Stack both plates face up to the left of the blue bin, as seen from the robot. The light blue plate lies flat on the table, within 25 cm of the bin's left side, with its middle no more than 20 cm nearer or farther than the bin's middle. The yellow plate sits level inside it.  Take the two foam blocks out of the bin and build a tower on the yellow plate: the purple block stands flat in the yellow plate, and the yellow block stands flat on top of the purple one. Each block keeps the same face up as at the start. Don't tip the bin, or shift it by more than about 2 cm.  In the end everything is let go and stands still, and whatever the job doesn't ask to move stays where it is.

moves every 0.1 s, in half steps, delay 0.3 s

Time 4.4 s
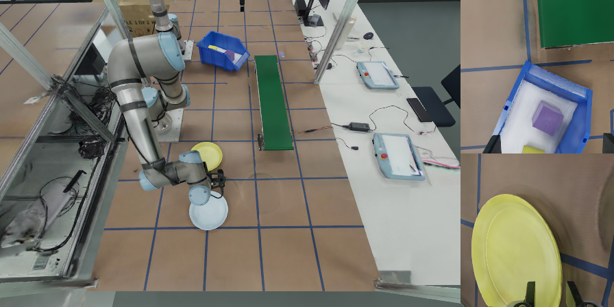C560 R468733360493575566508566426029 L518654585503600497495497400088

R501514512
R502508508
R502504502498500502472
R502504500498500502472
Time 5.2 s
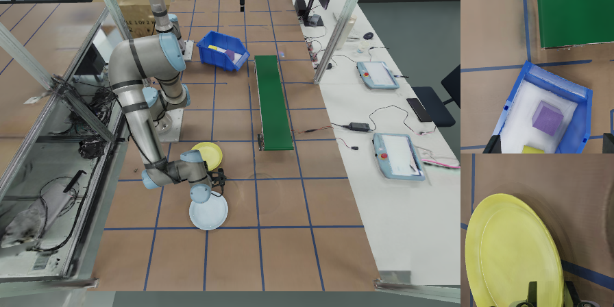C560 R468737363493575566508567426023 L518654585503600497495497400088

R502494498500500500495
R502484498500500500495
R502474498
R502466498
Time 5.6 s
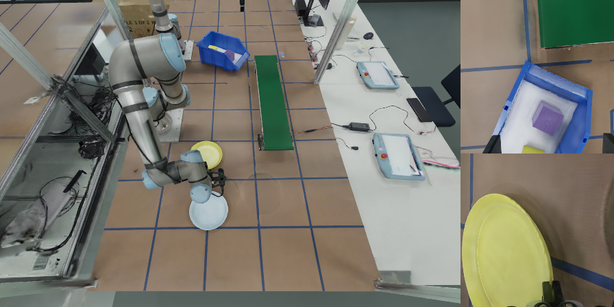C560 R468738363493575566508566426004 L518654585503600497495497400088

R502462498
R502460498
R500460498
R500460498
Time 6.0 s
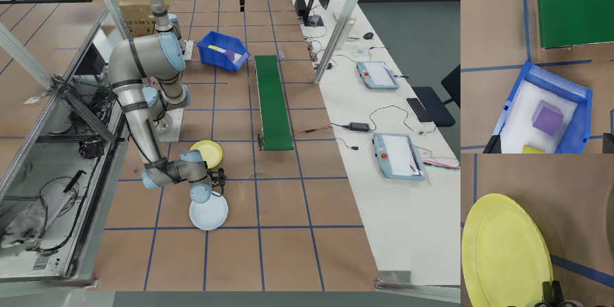C560 R468736363493575566508567426004 L518654585503600497495497400088

R500468498
R500478498
R500486498
R500490498
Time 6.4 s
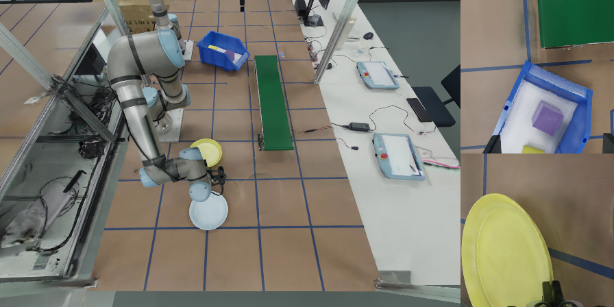C560 R468731363493575566508567426004 L518654585503600497495497400088

R500494498
R500494498
R500496498
hold
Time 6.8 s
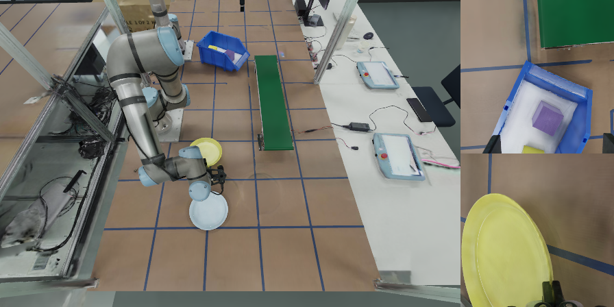C560 R468730363493575566508567426004 L518654585503600497495497400088

hold
hold
hold
hold
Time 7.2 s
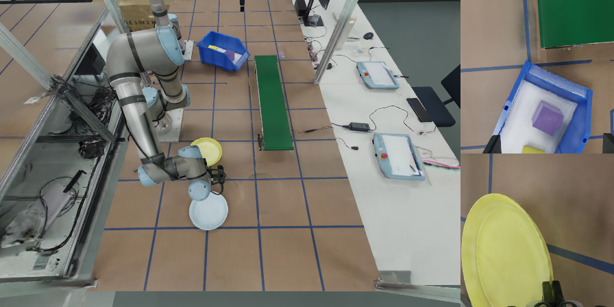C560 R468729363493575566508566426004 L518654585503600497495497400088

R502502483498508500496
R509502441496530501496
R511500377494562501496
R505498304494598501496
R488492238494626501496
R484492278496606501496
R460484253500614500496
R438478247503614497496
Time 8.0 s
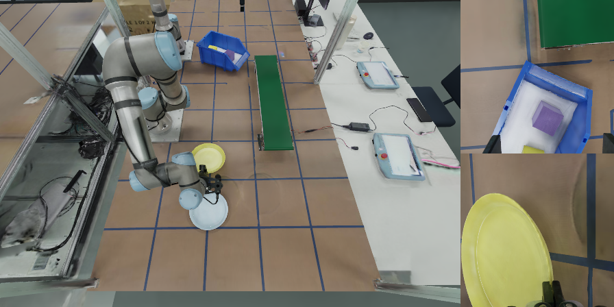C560 R469729350507576564491564424004 L518654585503600497495497400088

R446482301503590497496
R434480310505584495496
R442484351505566495496
R456488395503546495496
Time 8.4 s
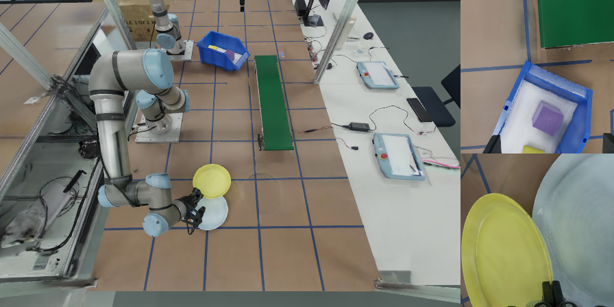C560 R465727321536577553457564436004 L518654585503600497495497400088

R470494433503530497496
R484498465502516498496
R492500481502508500496
R498502492
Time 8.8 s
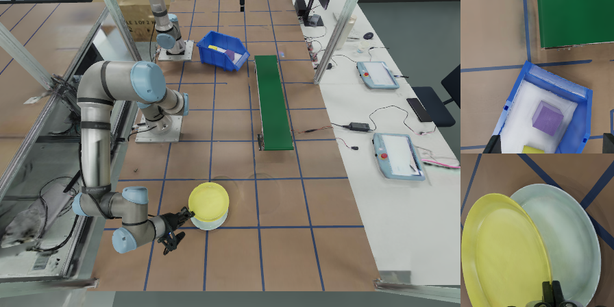C560 R458724302551576541442566452004 L518654585503600497495497400088

R499502496
hold
hold
hold
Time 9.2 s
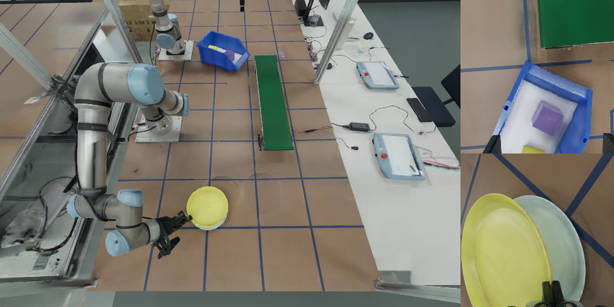C560 R457724299553575539440566455004 L518654585503600497495497400088

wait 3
R500510500
R500520500
R502530500
R502538500
R500540500497500503496
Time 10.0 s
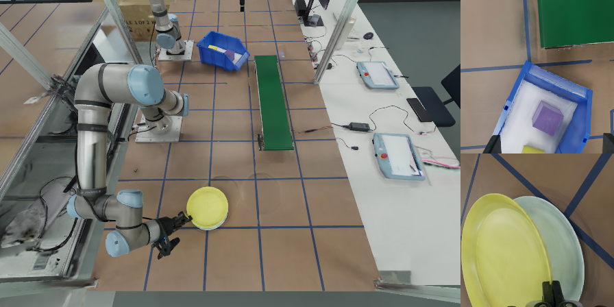C560 R457724298553575539439566456004 L518654585503600497495497400088

R500540500497500505496
R500540502495500507496
R500540502494500508496
R500530502495500507525
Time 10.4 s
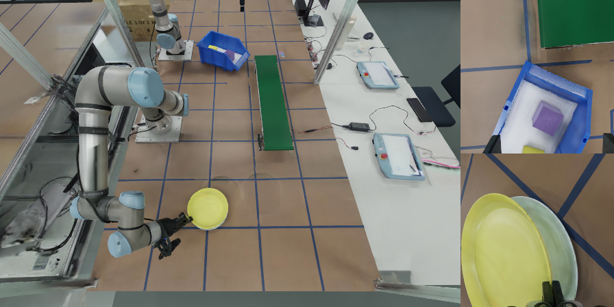C560 R457728298553575539439566456004 L518654585503600497495497400088

R500522502497500505525
R500514500498500502525
R500508500498500502525
R500506500498500500518
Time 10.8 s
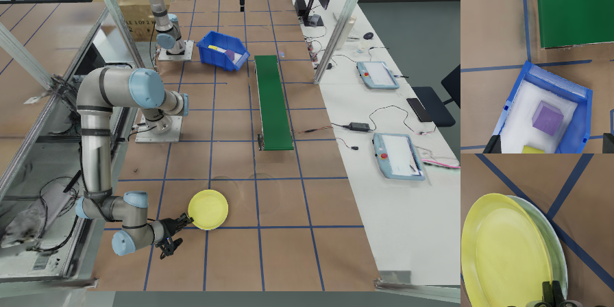C560 R457732298551578537437563454004 L518654585503600497495497400088

hold
R502508502502500500500
R505510503503500497500
R507514505503500495500
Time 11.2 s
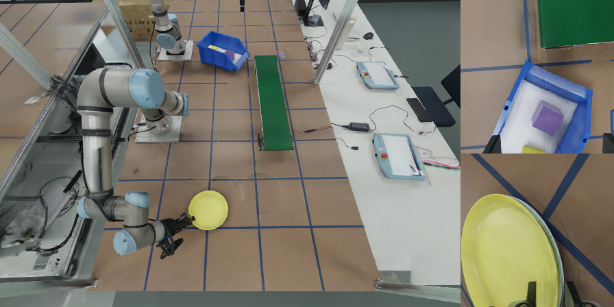C560 R457734298550578537437562454029 L518654585503600497495497400088

R509516504505500495500
R511516504505500493500
R511518504505500493500
R509512502503500495500
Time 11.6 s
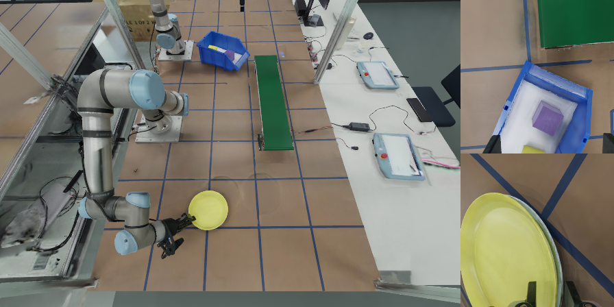C560 R457735299551578537437563455029 L518654585503600497495497400088

R504508501
R502504500502500498471
R500500498502500498471
R500500498502500498471
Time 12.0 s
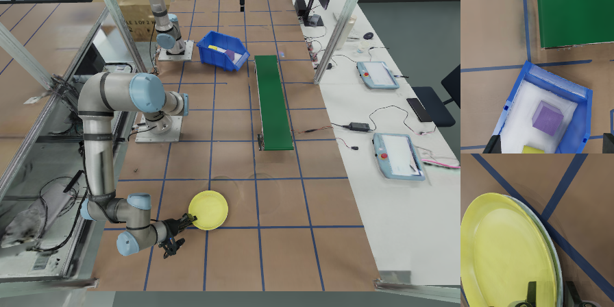C560 R458737299553576539439565456029 L518654585503600497495497400088

hold
R497500497500500500480
R497500497500500500489
R497500497500500500490
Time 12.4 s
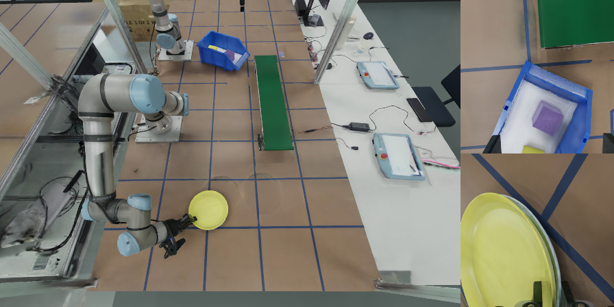C560 R459738299553575539439566456015 L518654585503600497495497400088

R498500498500500500490
R500492500
R500484500
R500474500
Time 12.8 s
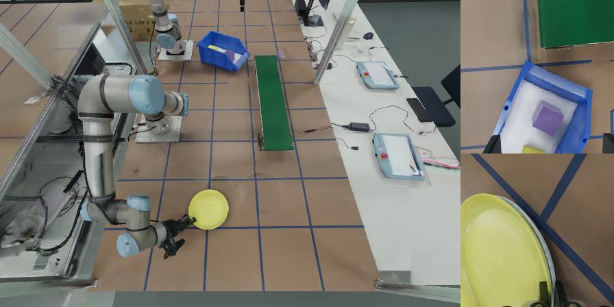C560 R458738299554575539439566456009 L518654585503600497495497400088

R500466500
R500462500
R500462500
R500460500
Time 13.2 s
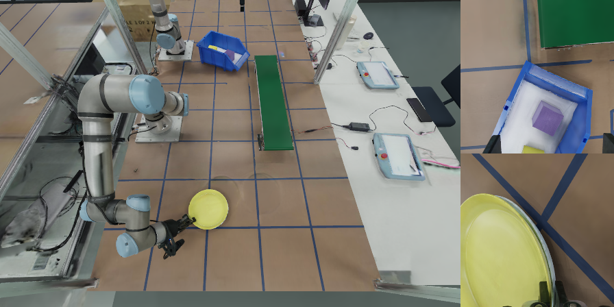C560 R458737299554575539439567457009 L518654585503600497495497400088

R500460500
R500468500
R502478500
R502486500
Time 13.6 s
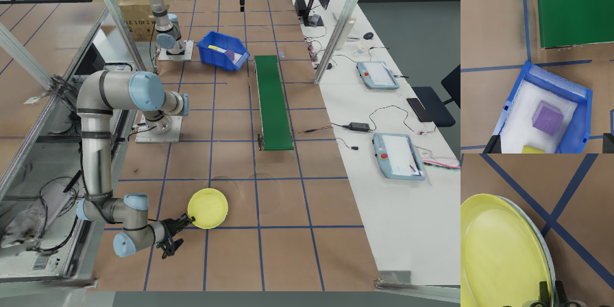C560 R458732299554575539439567457009 L518654585503600497495497400088

R502492500
R502494500
R500496500
R500496500
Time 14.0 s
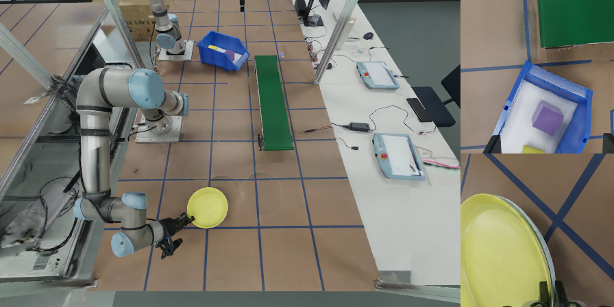C560 R458730299554575539439567457009 L518654585503600497495497400088

hold
hold
hold
hold
hold
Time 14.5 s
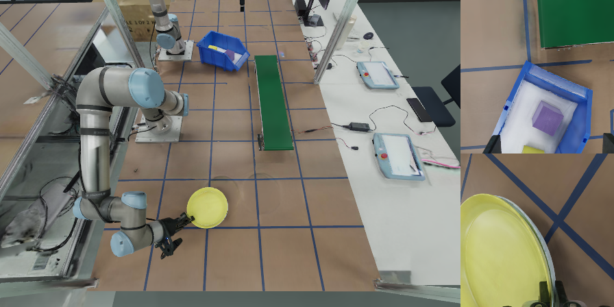C560 R458729299554575539439566456009 L518654585503600497495497400088

hold
R512498508500498500490
R541490528500494500490
R587478558498488502490
R640462601498482502490
R690446650498474502490
R661454631498478502490
R688444677498474502490
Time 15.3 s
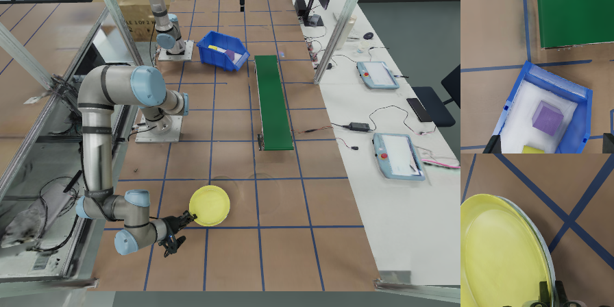C560 R463728302552575540440566455009 L518654585503600497495497400088

R706436728498468502490
R667446694498474500490
R683436754498466500490
R630454694498476500490
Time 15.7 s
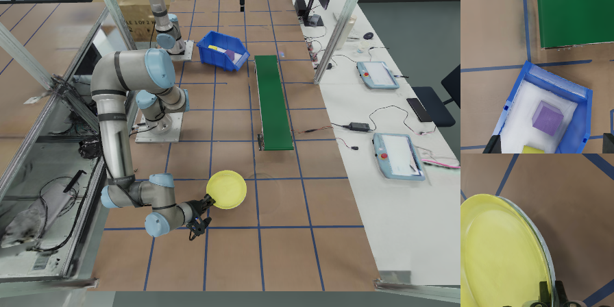C560 R484722319547576545444565449009 L518654585503600497495497400088

R645444760498468500490
R606458704498476500490
R615446779498468500490
R583458719500474500490
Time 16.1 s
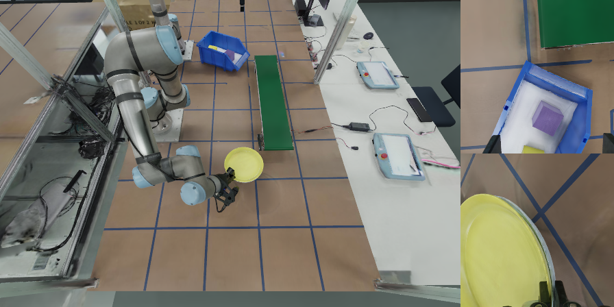C560 R505715345541577550451564441009 L518654585503600497495497400088

R582448795500466500490
R555460732500474500490
R545452804500466500490
R527464736500474500490
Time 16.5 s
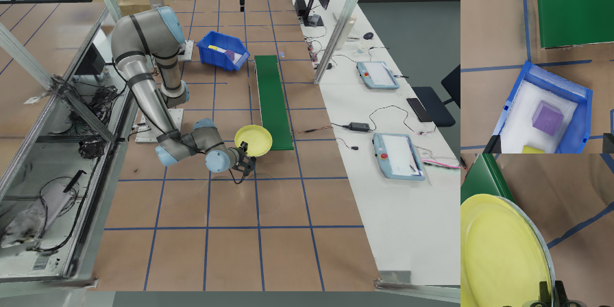C560 R518709374534577554458564436009 L518654585503600497495497400088

R507458802500466498490
R498468732500474498490
R472462791502466498490
R471472722502474500490
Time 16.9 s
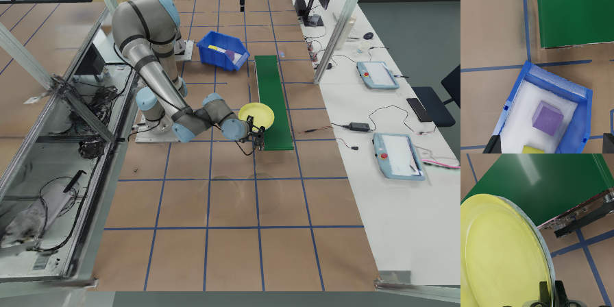C560 R525704406527577558466564431009 L518654585503600497495497400088

R441468774502468500490
R449476707502476500490
R417474749502470500490
R387474768502466500490
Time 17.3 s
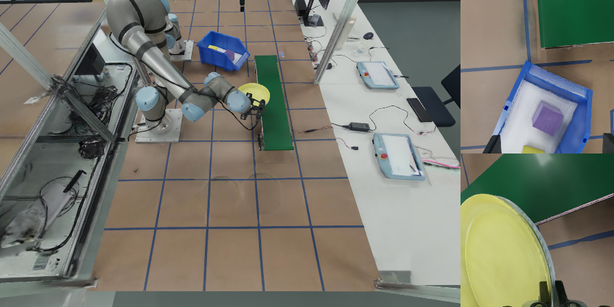C560 R523699438520577561475564427009 L518654585503600497495497400088

R401480715502470500490
R378480721504468499490
R369482706504470499490
R362484694504470499490
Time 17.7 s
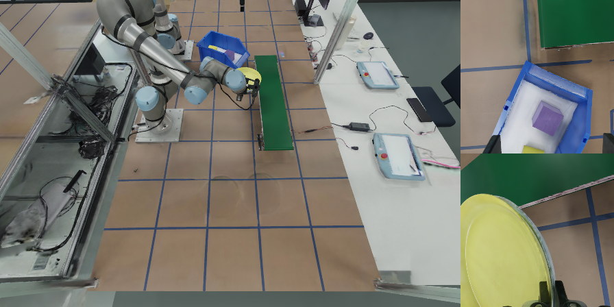C560 R514696467512576563484564425009 L518654585503600497495497400088

R368488668504474499490
R395492624502480500490
R428496580502486500490
R457498547502492500490
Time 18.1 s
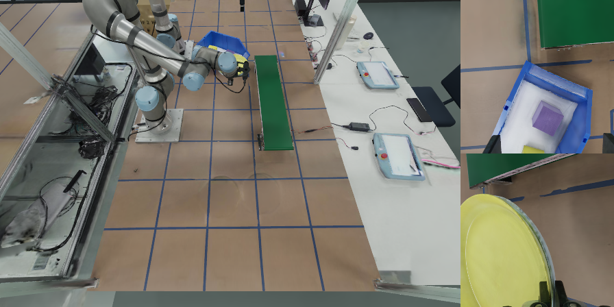C560 R499694492504576565494565425009 L518654585503600497495497400088

R479498523
R491500512
R497500505
hold
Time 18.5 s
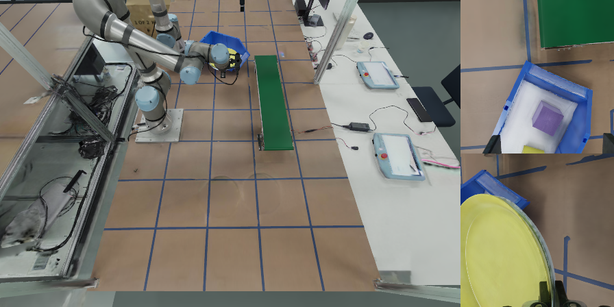C560 R489693504500575566500566425009 L518654585503600497495497400088

hold
hold
hold
L494510493496500501500
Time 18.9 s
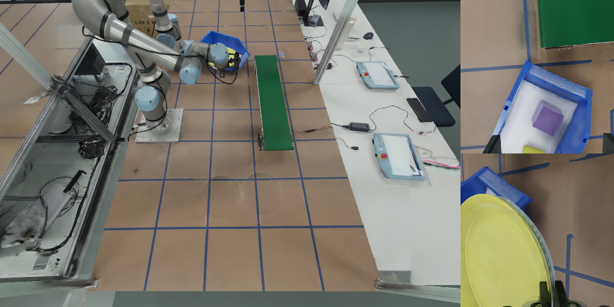C560 R488693505500575566500566425009 L518654585503600497495497400088

L477538472484500504500
L452574443466500506500
L424608411446498508500
L400634383428496508500
L379642364416496509500
L369636356409494506500
L368618360411492504500
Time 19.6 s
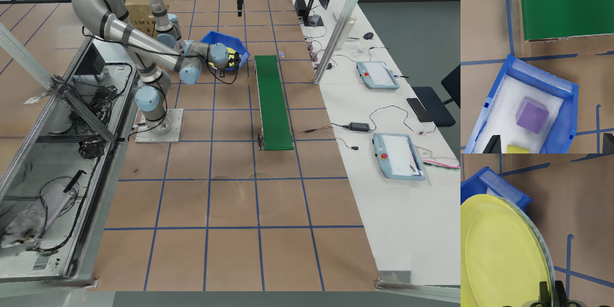C560 R488693505500575566500566425009 L513662580501599485495486401088

L380592378420492502500
L407564406438492500500
L437538439459494499500
L463522465477496499500
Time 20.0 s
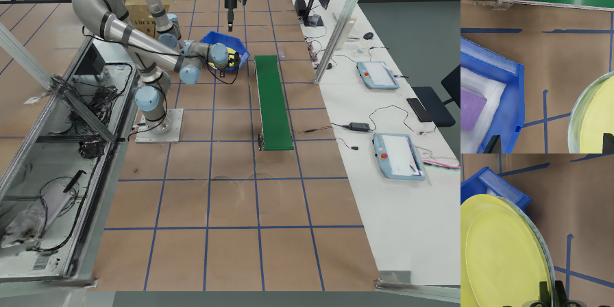C560 R488693505500575566500566425009 L498678563498587452498452413088

L481510482487498499500
L492504492
L497502497
hold
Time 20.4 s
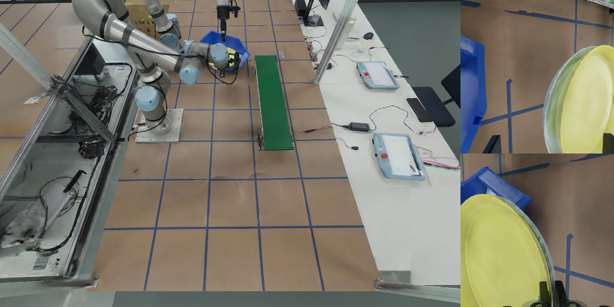C560 R488693505500575566500566425009 L489684554500576435500435424088

hold
hold
hold
hold
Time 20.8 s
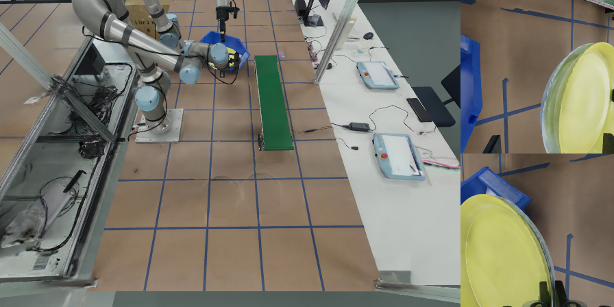C560 R488693505500575566500566425009 L488685553500575433500433425088

L500512490
L499538467
L495566444
L492572436
L490558447
L492538463
L493522479
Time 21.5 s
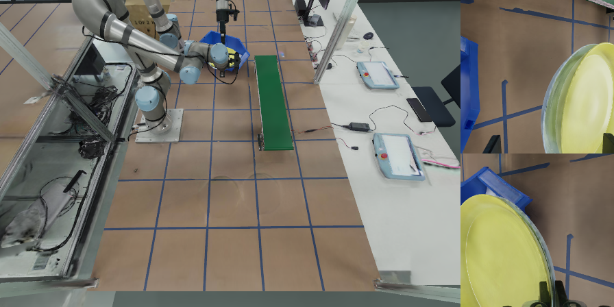C560 R488693505500575566500566425009 L488688550500575433500433425088

L495512489
L497506495
L499504496
hold
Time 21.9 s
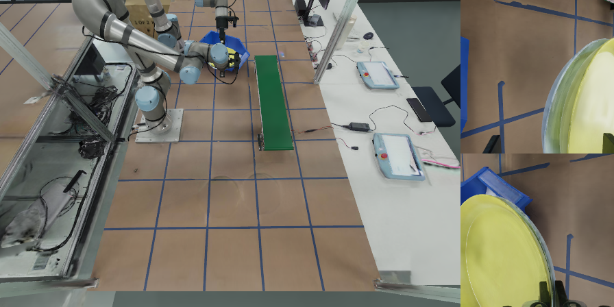C560 R488693505500575566500566425009 L487694545500575433500433425088

hold
hold
L500500500500500500460
L500500500500500500460
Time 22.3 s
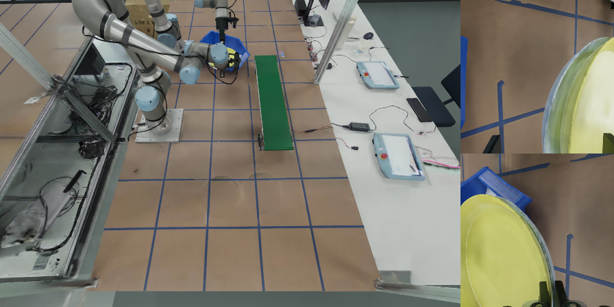C560 R488693505500575566500566425009 L487695545500575433500433425088

L500500500500500500460
hold
L500500500500500500460
L500500500500500500460
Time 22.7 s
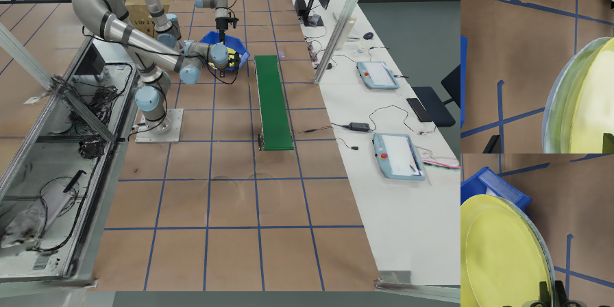C560 R488693505500575566500566425009 L487695544500575433500433425081

L500500500500500500460
L500500498500500500460
L500502500500500500464
L500502500502500500478
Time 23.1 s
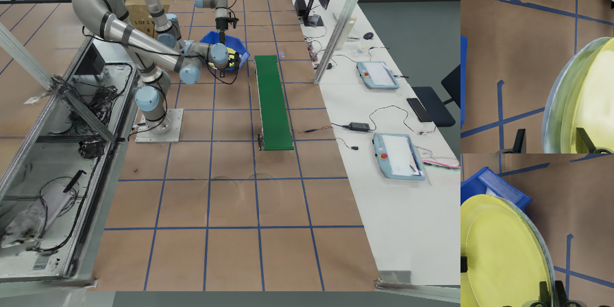C560 R488693505500575566500566425009 L487695544500575433500433425042

R499498504 L500500500500500500486
R499498504 L500500500500500500486
L500500500500500500486
hold
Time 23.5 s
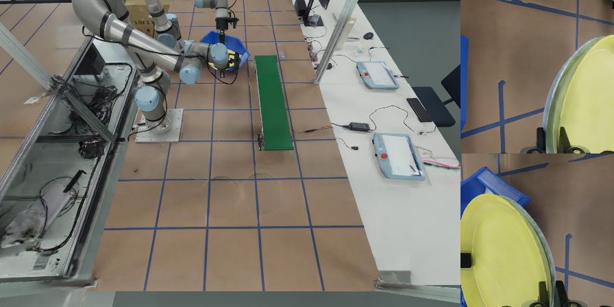C560 R488693505500575566500566425010 L487695545500575434500434425014

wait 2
R500498502500500500529
R500498502500500500529
R500498502500500500529
R500498500500500500529
R499492494500500500534 L500498500498500500489
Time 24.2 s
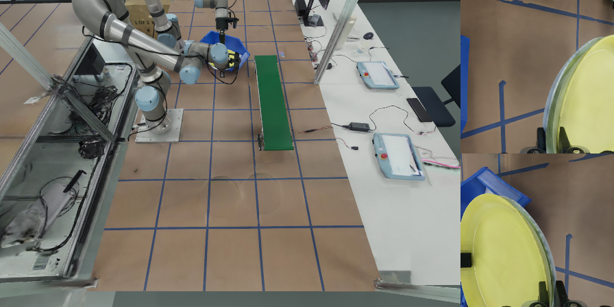C560 R488693505500575566500566425010 L487695545500575434500434425013

R499486488500500500519 L500498500500500500491
R498480482500500500519 L500498500500500500492
R499476478500500500519 L500500500500500500492
R501474475500500500524
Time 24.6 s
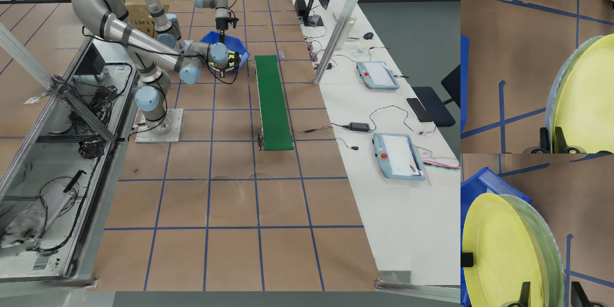C560 R488693505500575566500566425039 L487695545500575434500434425009

R501474475500500500519
R501474475500500500524
R501474475500500500519
R500474473500500500523
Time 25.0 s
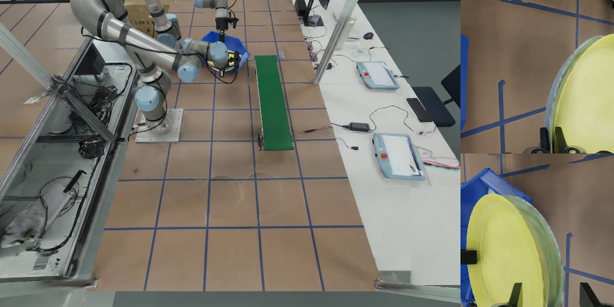C560 R488690503500575566500566425056 L487695545500575434500434425008

R500474473500500500519
R499480480500500500514
R499486486500500500510
R500492492500500500505
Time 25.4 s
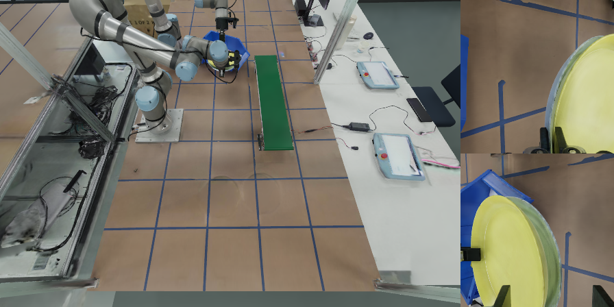C560 R488687500500575566500566425075 L487695545500575434500434425008

R499496496
hold
hold
hold
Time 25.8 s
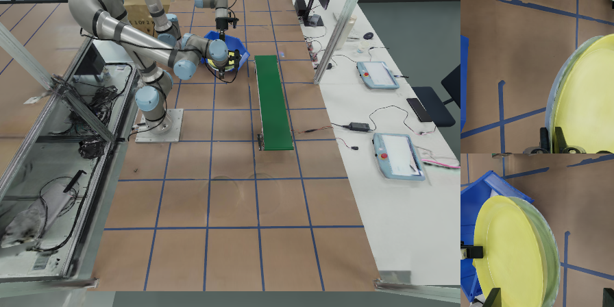C560 R488685498500575567500567425087 L487695545500575434500434425008

hold
L504500509
L519500530500494500492
L538498567502490500492
L560498611504482501492
L577496659504476501492
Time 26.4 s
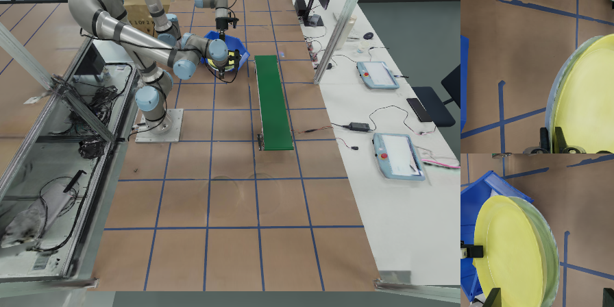C560 R488684498500575566500566425087 L487695545500575434500434425008

L585494704506470501492
L584492743506464501492
L561494697504472501492
L548492721504470501492
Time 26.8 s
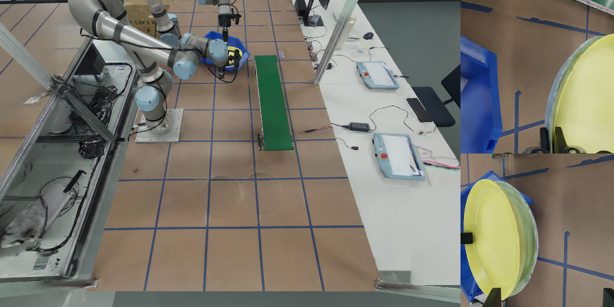C560 R488684498500575566500566425087 L494695557504576435505435425008

L532488739502468502492
L517484771502462502492
L507486718502470502492
L488484728500468502492
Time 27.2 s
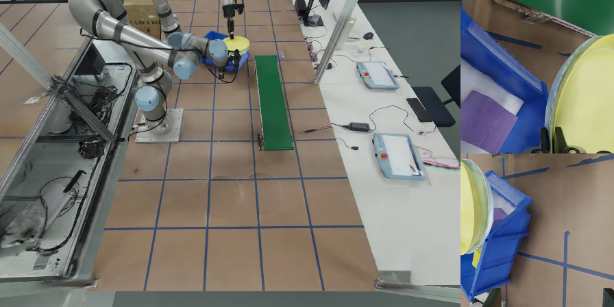C560 R488685498500575566500566425087 L503694583513577438515436424008

L468482729500466500492
L450478739500464500492
L435476736498464500492
L425474718498466498492
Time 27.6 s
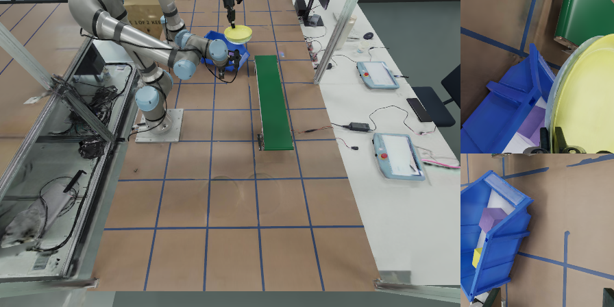C560 R488685498500575566500566425087 L504692612521578441526437427008

L421476686498470498492
L427480650498476498492
L442484607498482498492
L462490566498488498492
